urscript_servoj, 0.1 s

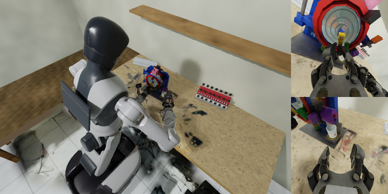R joints -56 -35 26 -87 -37 -1 -11, 495 -189 91, 77 55 -32, 58 -82 0, 69. L joints 74 -95 -40 -67 25 21 54, 478 13 138, 100 10 3, 5 -72 69, 16. Camera -269 -590 1164, 47 43 -77, 67 -74 0
servoj([-0.9777, -0.6111, 0.4471, -1.5232, -0.6391, -0.0121, -0.1983]) # right
rq_move(108) # right
servoj([1.2969, -1.6518, -0.6960, -1.1702, 0.4313, 0.3725, 0.9492]) # left
rq_move(220) # left

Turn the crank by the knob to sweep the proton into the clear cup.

servoj([1.3060, -1.6339, -0.7029, -1.1821, 0.4250, 0.3633, 0.9455]) # left
rq_move(235) # left
